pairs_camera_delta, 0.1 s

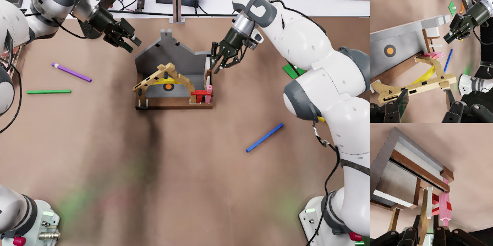R 119 -216 1203, -52 75 41, 71 65 -28, 21. L -180 -274 1077, 73 52 45, 60 -16 -79, 59. Camera 1147, 1 -45 -89

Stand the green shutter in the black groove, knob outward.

R: position x=+2 y=+0 z=+1 rotation rx=-0.3 ry=+0.2 rz=-0.4 grip=-1 | L: position x=+0 y=+0 z=+0 grip=+1
